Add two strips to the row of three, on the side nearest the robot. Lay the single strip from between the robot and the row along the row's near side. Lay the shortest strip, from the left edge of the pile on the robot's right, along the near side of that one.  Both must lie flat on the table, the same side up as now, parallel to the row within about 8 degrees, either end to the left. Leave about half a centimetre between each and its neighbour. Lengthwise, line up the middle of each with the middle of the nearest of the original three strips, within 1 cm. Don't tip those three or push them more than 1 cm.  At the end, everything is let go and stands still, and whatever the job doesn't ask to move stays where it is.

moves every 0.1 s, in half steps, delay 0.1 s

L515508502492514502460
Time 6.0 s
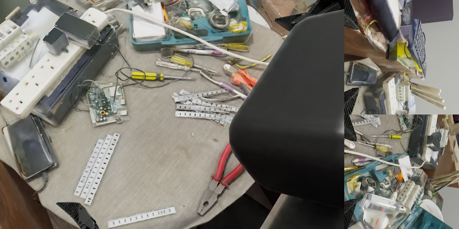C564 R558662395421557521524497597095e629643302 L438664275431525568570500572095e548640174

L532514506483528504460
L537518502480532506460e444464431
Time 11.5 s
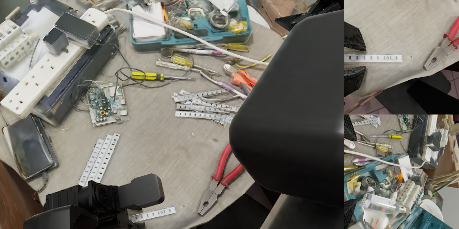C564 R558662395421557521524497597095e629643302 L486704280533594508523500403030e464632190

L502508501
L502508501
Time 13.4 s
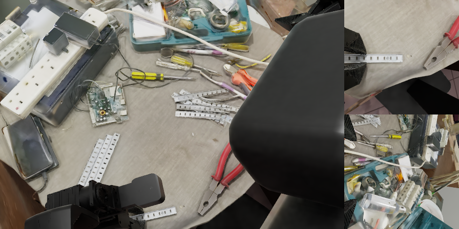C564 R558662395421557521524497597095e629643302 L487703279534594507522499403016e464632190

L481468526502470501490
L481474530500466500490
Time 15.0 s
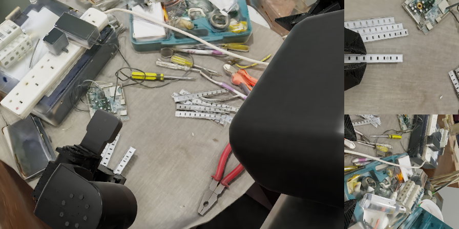C564 R558662395421557521524497597095e629643302 L470698303515594530589500454016e469644210

L494502513500490500490
L490502512500486500490
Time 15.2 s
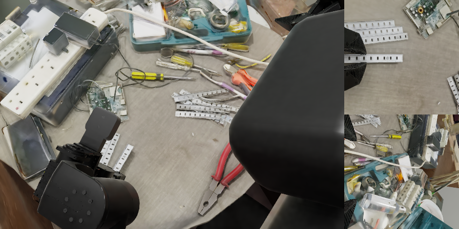C564 R558662395421557521524497597095e629643302 L469699304515594530590499457016e470644211

L490504515502486501490
L490504515502486501490e521518518
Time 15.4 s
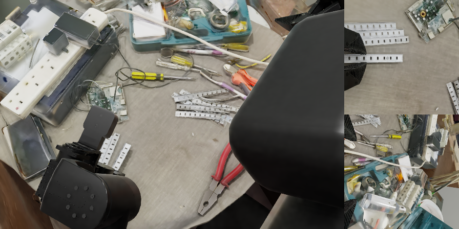C564 R558662395421557521524497597095e629643302 L468699305513594531592500462016e471645213

L492504512500486500490e524520518
L500504507501492498490
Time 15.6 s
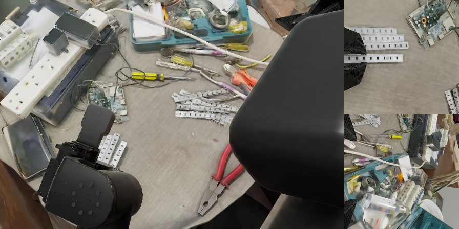C564 R558662395421557521524497597095e629643302 L467700306511594531594500467016e473647214

L500500504
L498498503
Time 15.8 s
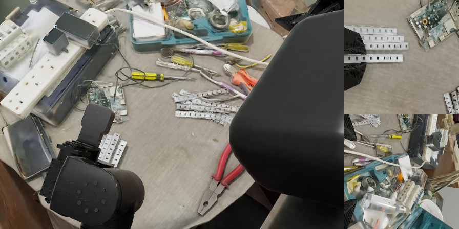C564 R558662395421557521524497597095e629643302 L467700306511594532595500468016e474648215

L500498504
L500496504
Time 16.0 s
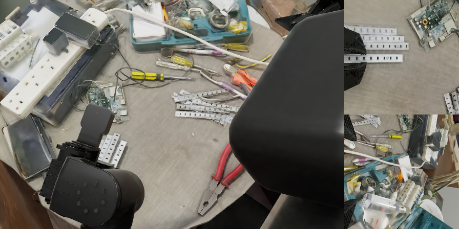C564 R558662395421557521524497597095e629643302 L468700306511594532595500468016e474648215

hold
hold
